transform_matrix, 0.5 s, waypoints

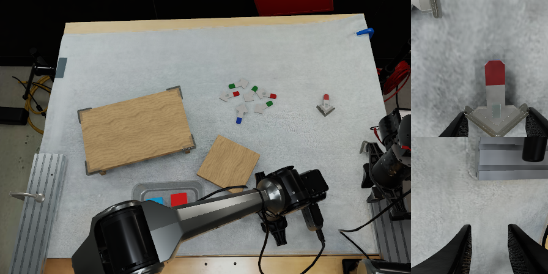R 173 -296 82, -24 5 -97, -97 -7 24, 29. L 140 -74 22, 0 0 -100, -97 -24 0, 44. Camera 18 48 837, 36 2 -93, -1 -100 -2
right matrix: 0.058 -0.968 -0.244 0.173 -0.996 -0.074 0.053 -0.296 -0.069 0.240 -0.968 0.082; gripper: 0.029
left matrix: 0.237 -0.972 0.000 0.140 -0.972 -0.237 0.003 -0.074 -0.003 0.000 -1.000 0.022; gripper: 0.044

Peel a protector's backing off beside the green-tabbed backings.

right matrix: 0.410 -0.910 -0.056 0.181 -0.894 -0.414 0.173 -0.252 -0.181 -0.021 -0.983 0.091
left matrix: 0.261 -0.958 0.117 0.151 -0.965 -0.263 0.005 -0.034 0.026 -0.114 -0.993 0.084; gripper: 0.000
